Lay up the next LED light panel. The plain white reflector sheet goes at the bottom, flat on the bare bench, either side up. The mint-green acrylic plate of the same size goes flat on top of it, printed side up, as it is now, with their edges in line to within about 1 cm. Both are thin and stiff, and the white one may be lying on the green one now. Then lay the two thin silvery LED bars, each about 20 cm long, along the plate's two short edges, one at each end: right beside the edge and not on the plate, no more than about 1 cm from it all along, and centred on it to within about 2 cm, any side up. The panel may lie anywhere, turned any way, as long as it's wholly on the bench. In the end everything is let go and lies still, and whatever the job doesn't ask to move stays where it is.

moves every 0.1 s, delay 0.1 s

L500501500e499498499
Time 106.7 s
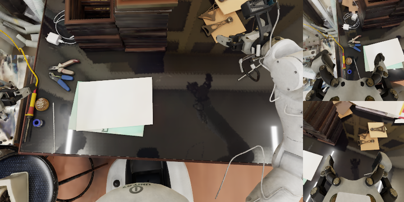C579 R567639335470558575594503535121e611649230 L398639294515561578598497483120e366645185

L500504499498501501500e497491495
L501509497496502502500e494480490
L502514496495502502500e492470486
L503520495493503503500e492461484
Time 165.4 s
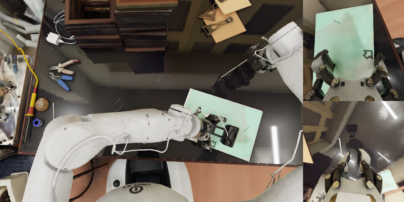C579 R614688324521597515556500417022e596597242 L568693254573567487467517407120e453611248

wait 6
L499498496
L499495491
L508495489500497500500
L518496489500494499500
L523496488499494498500
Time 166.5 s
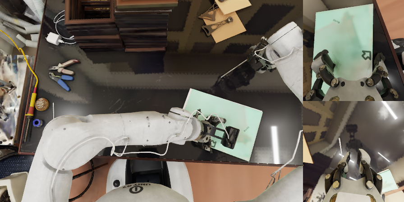C579 R614688324521597515556500417022e596597242 L569692253573567491471518406120e454611248

L523496487499494498500
L523496490499494498500
L523496489499494498500
L523497490499493498500
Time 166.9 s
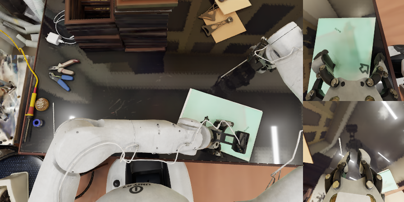C579 R614688324521597515556500417022e596597242 L577692249575566497480518404120e460612246

L523497489499494498500
L521496491499495498500
L519496492499495498500
L513498494499497498500
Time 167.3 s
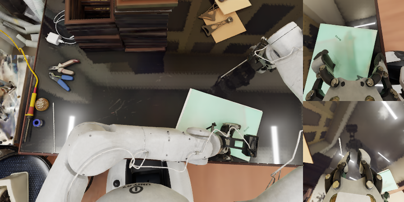C579 R614688324521597515556500417022e596597242 L584692247576565505489519402120e465616245

L507500495498499498500
L504501500
L503501500
L502501502
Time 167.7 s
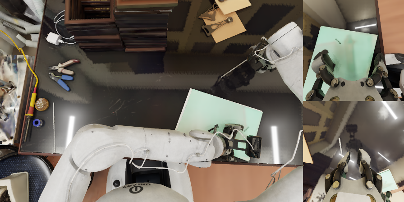C579 R614688324521597515556500417022e596597242 L587692246577564505491519402120e465622245

L502501503
L502501505
L502501506
L502500506
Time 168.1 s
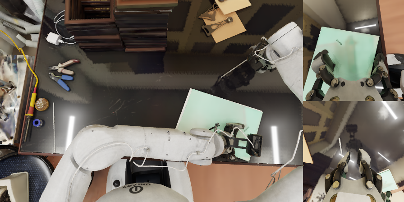C579 R614688324521597515556500417022e596597242 L588692247577564505491518402120e465624245

L502500507
L501499503
L500498500
L499497498
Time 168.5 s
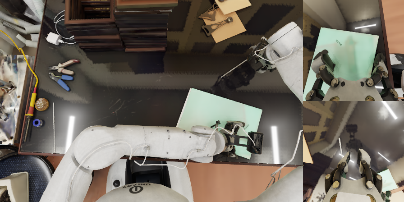C579 R614688324521597515556500417022e596597242 L588692249577564505491518402121e465626245

L499496496
L494489498
L490481500e493471503
L479471505499498500460e484458505
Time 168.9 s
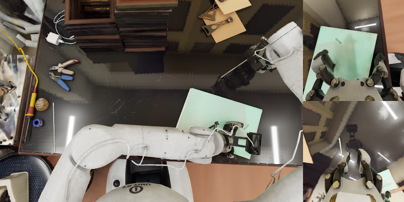C579 R614688324521597515556500417022e596597242 L586691249576564505491517402120e462624246

L468467508500497502460
L464476507499495502460
L466486502498493502460e475470502
L465493500496492503460e479470499
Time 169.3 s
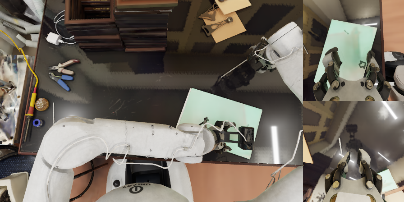C579 R614688324521597515556500417022e596597242 L573682252574567509498515401071e453611248

L477494501499496502460
L476495502499495502473
L470495501497493503487
L465494502497492503500e477478496
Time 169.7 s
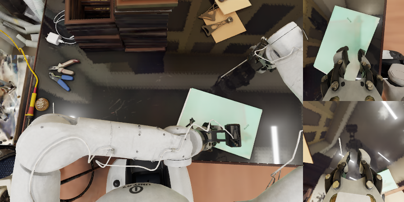C579 R614688324521597515556500417022e596597242 L561681253570570514507512401024e445603248

L478494500498495501500e487479495
L476496501499495502500
L469496503497492503500
L465495503497491504500
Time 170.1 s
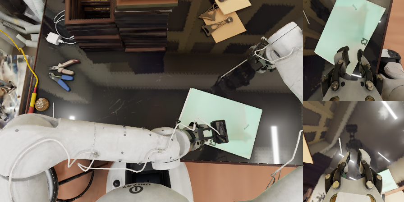C579 R614688324521597515556500417022e596597242 L549680255566573518517509402023e438597247

L477495501498495502500e487482492
L477495500498495502500e488480491
L469495503498493503500
L464495503497492503500
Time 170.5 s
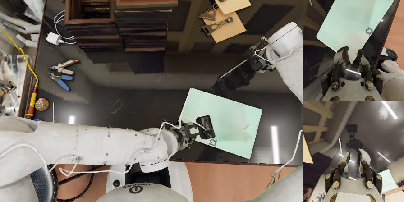C579 R614688324521597515556500417022e596597242 L537679256560577521527506404023e431591245

L476496501498494502500
L477496501498494502500e487486490
L470496502497493503500e484483487
L465494505498492504500
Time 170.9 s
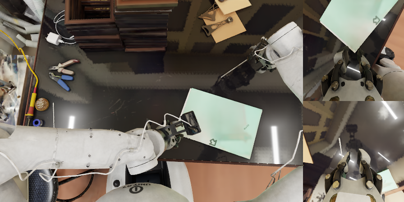C579 R614688324521597515556500417022e596597242 L525678257554580524537503407023e422587242

L476496502498494502500
L476496501498494502500
L469497502497492503500
L465495503497491503500
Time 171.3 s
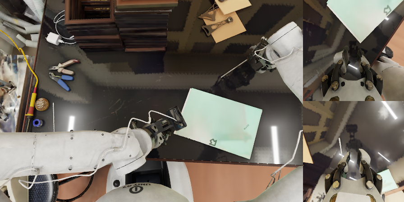C579 R614688324521597515556500417022e596597242 L513677259548584526546502411023e415584238

L476496501498494502500
L476497501499494502500
L470497502498492502500
L465497502497490502500
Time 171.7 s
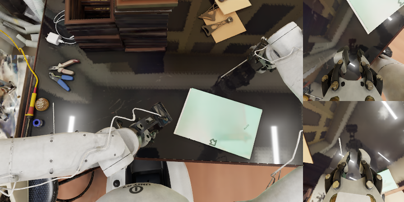C579 R614688324521597515556500417022e596597242 L501676260542586528555501417023e407582233

L476497501498493501500e487493486
L476498501498493502500e488493486
L470498502498491502500
L465498502497489502500
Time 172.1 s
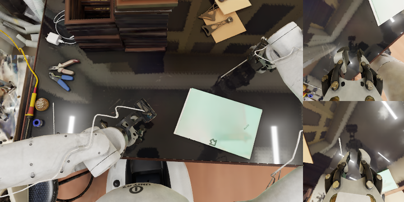C579 R614688324521597515556500417022e596597242 L488676261535589530565500424023e400580227

L476498500498493501500
L476498500499492501500
L469499500498490502500
L465499500497489502500
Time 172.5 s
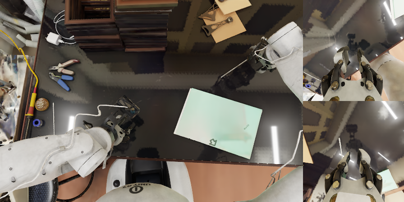C579 R614688324521597515556500417022e596597242 L476676262529591531575499433023e392581221

L477498501498492501500
L477499500499492500500
L470500500498489501500
L465501500497487501500
